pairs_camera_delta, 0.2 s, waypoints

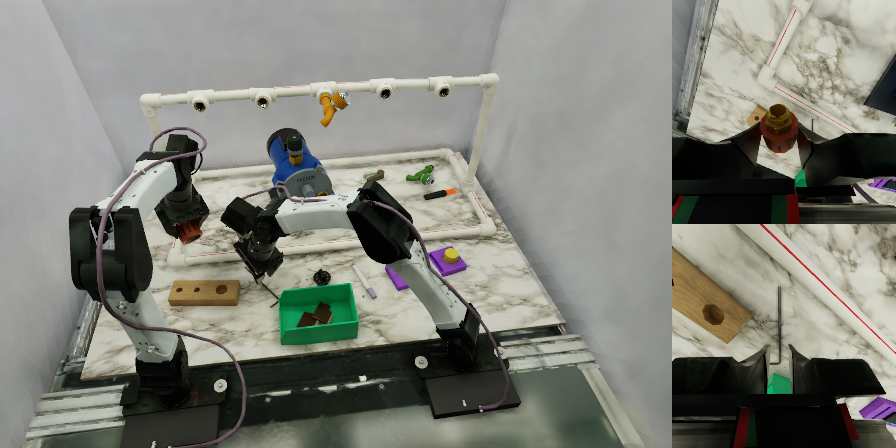R -185 125 1072, -31 43 85, 72 -48 50, 24. L -362 6 1025, -31 35 88, 79 -43 44, 52. Camera 886, 0 -72 -70

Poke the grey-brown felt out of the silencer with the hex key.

R: position x=-1 y=+2 z=+3 rotation rx=+0.3 ry=+0.4 rz=+0.0 | L: position x=+0 y=+0 z=+0 grip=-41
